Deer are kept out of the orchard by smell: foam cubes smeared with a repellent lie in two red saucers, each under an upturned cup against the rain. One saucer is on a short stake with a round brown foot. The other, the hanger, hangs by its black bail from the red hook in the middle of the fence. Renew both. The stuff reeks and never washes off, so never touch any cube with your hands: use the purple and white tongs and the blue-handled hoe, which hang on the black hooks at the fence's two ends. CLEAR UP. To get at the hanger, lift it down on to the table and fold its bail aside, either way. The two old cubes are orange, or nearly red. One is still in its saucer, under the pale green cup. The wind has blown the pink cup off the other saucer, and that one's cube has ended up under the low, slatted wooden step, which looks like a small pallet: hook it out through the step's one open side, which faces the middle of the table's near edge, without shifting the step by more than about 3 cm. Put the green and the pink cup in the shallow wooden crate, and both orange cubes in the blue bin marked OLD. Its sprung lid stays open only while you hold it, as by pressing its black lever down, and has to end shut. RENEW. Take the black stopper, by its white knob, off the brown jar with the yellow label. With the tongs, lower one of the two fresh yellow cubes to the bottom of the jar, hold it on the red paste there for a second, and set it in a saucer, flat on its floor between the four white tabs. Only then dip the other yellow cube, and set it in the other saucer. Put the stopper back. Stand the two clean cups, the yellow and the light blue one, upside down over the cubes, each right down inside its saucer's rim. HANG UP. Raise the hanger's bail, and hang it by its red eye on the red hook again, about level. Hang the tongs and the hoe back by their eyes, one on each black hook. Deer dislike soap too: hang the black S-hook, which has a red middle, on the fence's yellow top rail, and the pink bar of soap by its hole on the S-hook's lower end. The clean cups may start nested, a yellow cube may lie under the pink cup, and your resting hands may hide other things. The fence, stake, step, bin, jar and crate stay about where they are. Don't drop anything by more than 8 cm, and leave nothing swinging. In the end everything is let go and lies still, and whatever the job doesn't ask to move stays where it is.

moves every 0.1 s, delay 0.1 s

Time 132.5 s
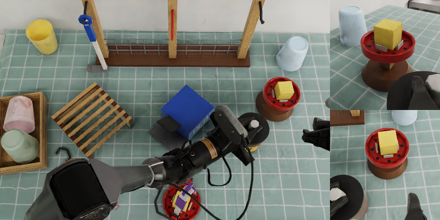C565 R581665320507574567600499491041 L549691330582525552553500415021

L499502500
hold
hold
R500500500500500500526 L500501500499500501524
R500500500500500500526 L500501500499500501524
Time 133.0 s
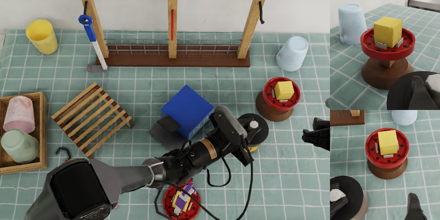C565 R581665320507574567600499491046 L549692330582525551553500415025

R500500500500500500513 L500501500499500501516
hold
hold
hold
L500498501
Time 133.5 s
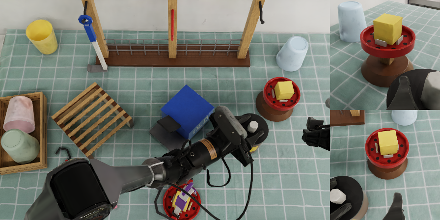C565 R581665320507574567600499491065 L548693330582527551553500415044

R493501495499497499500 L500496501501503499500
R486502490499494498500 L501494500501506499500
R473504480498489498500 L500487499500508499500
R465508471496486497500 L498481500500508500500
R460509464496483497500 L495472499501509499500
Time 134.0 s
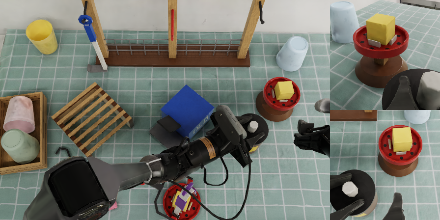C565 R574665318501574567600498500065 L549692329585527546548499412044

R461509463496483497500 L494468498501509499500
R463509464497483498500 L488465496501509499500
R465509465497483499500 L483464493501509500500
R467509467497482500500 L463467496500504500500
R468508468497482501500 L445473498499498500500
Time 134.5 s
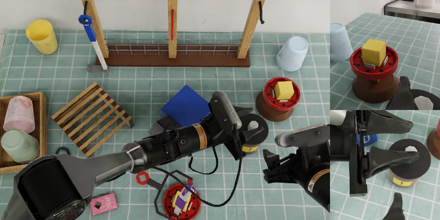C565 R555667306483576563596497528065 L545679327590526535536500407044

R468508468498482501500 L429483502498489501500
R469508468499482501500 L422488505498484500500
R469508469499482500500 L419492500497480500500
R469508469500482500500 L418494494496478501500
R467508468501482500500 L418495485495479503500
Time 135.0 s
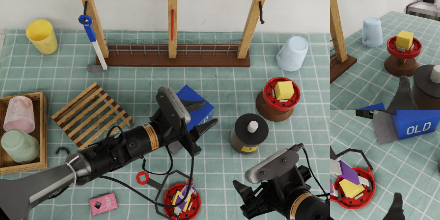C565 R538669293463576554583502555065 L515671328583527549552497415044

R466508468502482501500 L420496477494480504500
R460514471504482500500 L422497471494482506500
R454518472506482500500 L423499469494483508500
R462521487505488500500 L428500470495484509500
R473522500504494500500 L432502470495485508500
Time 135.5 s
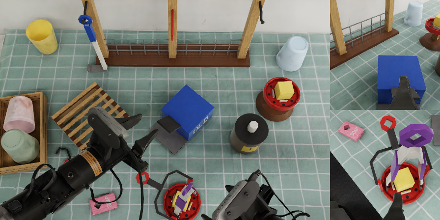C565 R520672281447573544565502576065 L483666318565535567573496431044

R488516506502498499500 L447503476496488507500
R496509506 L460505482497490506500
R501505505 L477505490498494504500
R503504503 L488505496499496502500
R504504502 L495504498
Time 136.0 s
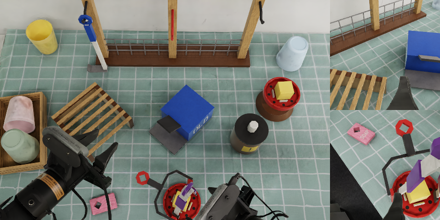C565 R514676281445571543562501578065 L465665311552542574582499443044

R504504502 L499503499
R503504502 L499503499
R503503502 L499503499
R502502502 L500503499
R502501502
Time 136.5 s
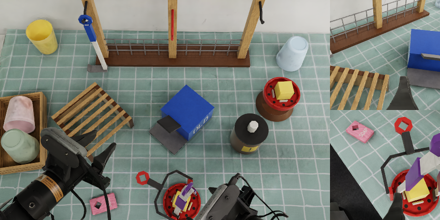C565 R514677282445572543562500578065 L464666311551542575583499444044

hold
hold
hold
hold
R495507504
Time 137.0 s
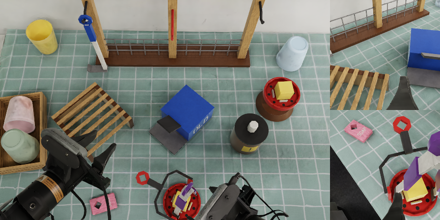C565 R514677282446572544562500578065 L464666310551542575583499444044

R490514508
R482522512501500500500
R477525514
R478521512
R481516509499500503500
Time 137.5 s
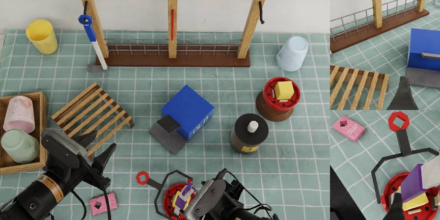C565 R510685287449573545563496578065 L464666310551542575583499444044

R488508504499500503500
R493502501499500503500
R496500499
R497500499
R497500499
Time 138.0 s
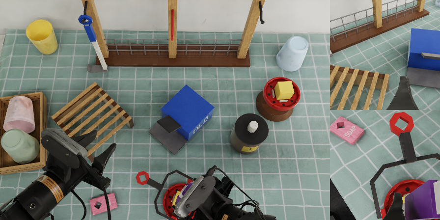C565 R507689289448573545563496578065 L464666310551542575583499444044

R498500498
R498500498
hold
hold
hold
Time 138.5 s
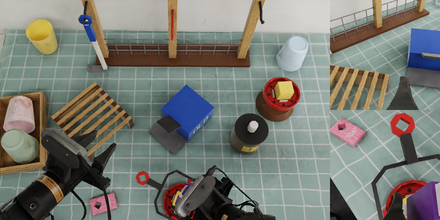C565 R507689289448572545563498577065 L464666310551542575583499444044

hold
R500500500500500500474
R500499500500500500474
R500499500500500500487
hold
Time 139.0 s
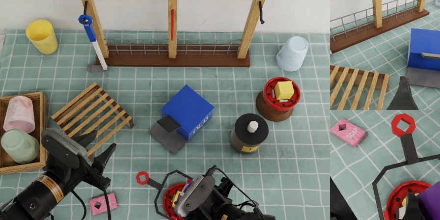C565 R507689289447572545563498578043 L464666310551542575583499444044

hold
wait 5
R500495500
R500490500
R500479501
R500469501
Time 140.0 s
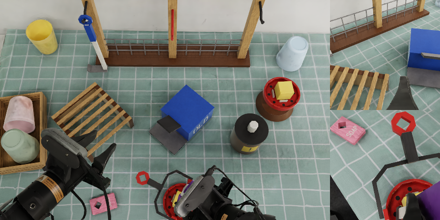C565 R507688288449573544563498577043 L464666310551542575583499444044

R499464501
R500465500
R500476499
R500486499
R500492500
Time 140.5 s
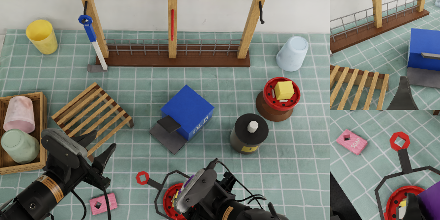C565 R507679289449574544564498577043 L464666310551543575583499444044

R499493500
R499492500
R499492500
R499493500
R499496500
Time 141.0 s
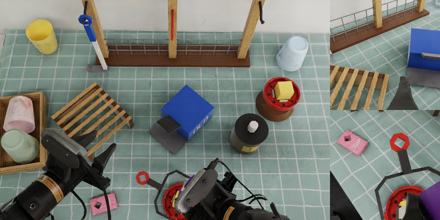C565 R507677289448573544563498577043 L464666310551543575583499444044

R499498500
hold
hold
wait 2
R501490502500501500472
R502481503500501500472
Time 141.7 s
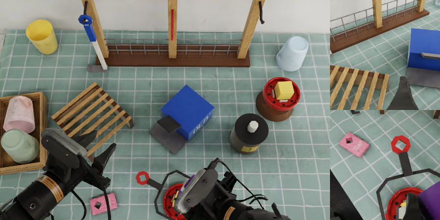C565 R506676289448573545563498577037 L464666310551543575583499444044

R511474521499509500484
R521472538499516500489
R531478556499523499489
R536484565499526498489
R537489569499527498490
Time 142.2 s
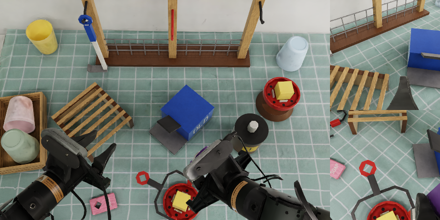C565 R514665302456572554577499564026 L464666310551543575583499444044

R537494571499527498490
R537497571499525498490
R537497572499524499490
R536497572499522500490
R536496572499521500490
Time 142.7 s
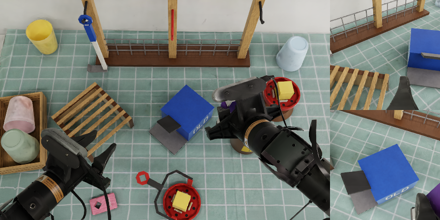C565 R531661330481573566595497530026 L464666310551543575583499444044

R536497572500519500490
R536498573500517501490
R533505568500514501490
R530510563500512501490
R518521548500507501490
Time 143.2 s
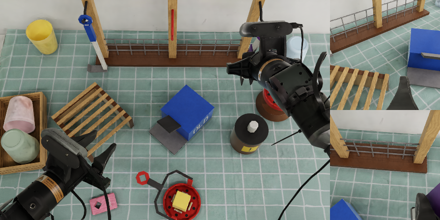C565 R547659358499573569600498504026 L464666310551543575583499444044

R509528536500504501490
R502531526
R500529522
R501519515
R502512508
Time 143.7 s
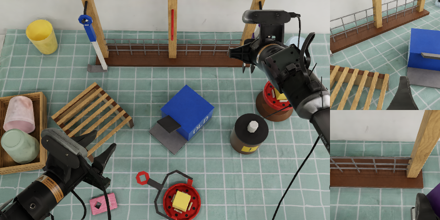C565 R550669370502573568600498499026 L464666310551543575583499444044

R503508504
R503508503
R503508503
R503508502
R503507502
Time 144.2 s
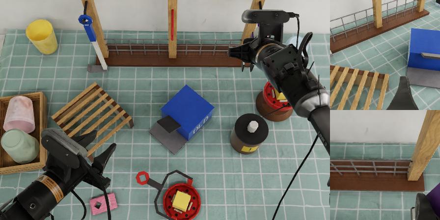C565 R550670371501572569600499499026 L464666310551543575583499444044

R502505501
R501502501
hold
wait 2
R499502503
R499505505
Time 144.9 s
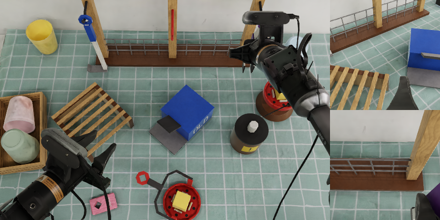C565 R550672372502573569600499499026 L464666310551543575583499444044

R499506508
R500505510
R500503511
R499500512
R498499513
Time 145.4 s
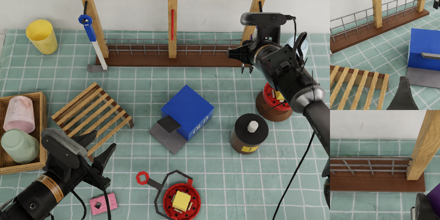C565 R550675374502574568600498499026 L464666310551543575583499444044

R500502514
R500505514
R501508512
R499503508
R500501504
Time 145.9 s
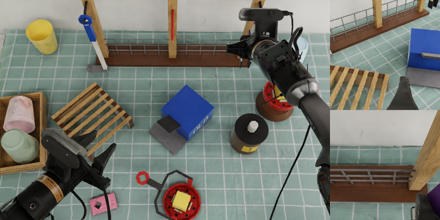C565 R550678379502573569600499499026 L464666310551543575583499444044

R501500502
R501499502
R501499502
R501499501
hold
hold
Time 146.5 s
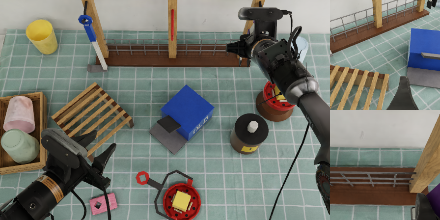C565 R550678380502573569600499499026 L464666310551543575583499444044

hold
R501500500500500500539 L493506499497498504486
R500500500500500500539 L486512499495496507486
R500500499500500500526 L471524497488492513492
R498501498500499500506 L460531496483488516500
R498495492 L451537493477486516500
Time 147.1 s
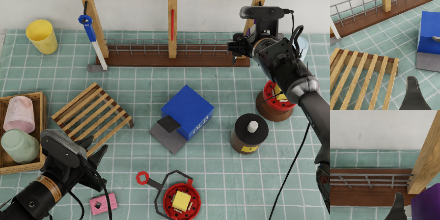C565 R551677380502572569600498498063 L458672310542554573585504448030

R498489486 L448539491474486514500
R499475473 L452538490473489511500
R499463462 L458539489473491508500
R500458447500494500500 L463539492475493505500
R501459436499488500500 L465540494476494502500
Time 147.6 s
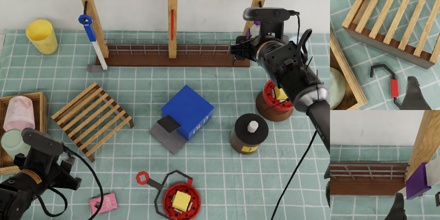C565 R551670372502572569600498499063 L437689307516582554593506465030

R502465431500482500500 L479536501484497500500
R501470430501479500500 L491532506491499499500
R502479444501483499500 L499520506497500499500
R502485458501487500500 L500510505
R502492476501493500500 L500504503
